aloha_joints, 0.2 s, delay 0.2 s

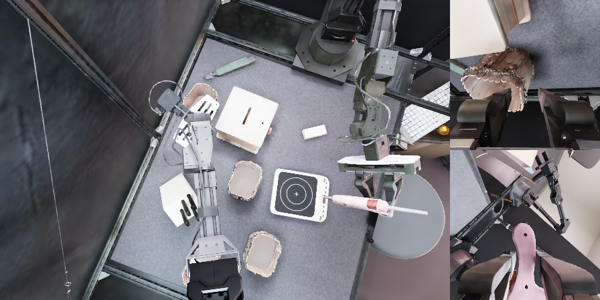R joints 12 -5 22 86 21 142, -177 26 306, -53 79 -33, -61 -8 79, 22. L joints 27 41 -32 8 54 -49, 318 -73 101, 30 -34 -89, 31 92 -25, 37. Camera 135 148 914, 7 -20 -98, -94 -35 0
[0.471, 0.719, -0.554, 0.135, 0.943, -0.863, 0.68, 0.202, -0.094, 0.384, 1.507, 0.360, 2.471, 0.41]

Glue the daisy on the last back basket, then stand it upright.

[0.487, 0.779, -0.700, 0.149, 0.979, -0.909, 0.69, 0.202, -0.094, 0.384, 1.507, 0.360, 2.471, 0.00]
